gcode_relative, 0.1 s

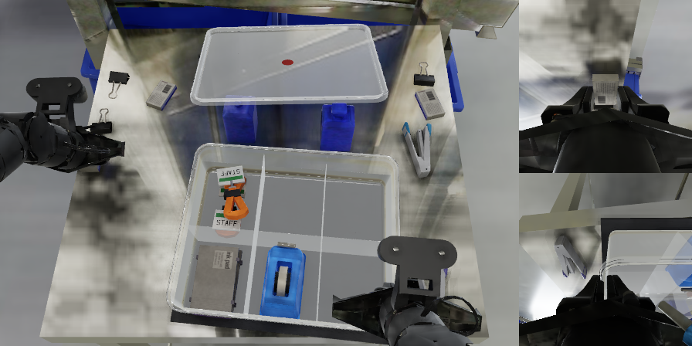R 193 -145 65, 56 -3 -83, 7 100 1, 3. L 415 306 28, 43 2 -90, -3 100 0, 29. Camera 7 -14 705, 49 6 -87, 4 -100 -5

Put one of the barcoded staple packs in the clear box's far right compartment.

T1 G91 G1 X0.0 Y0.0 Z0.0 A0.0 B0.0 C0.0 S0.0
T2 G91 G1 X-3.5 Y-15.8 Z17.5 A0.3 B-0.1 C-3.8 S18.0
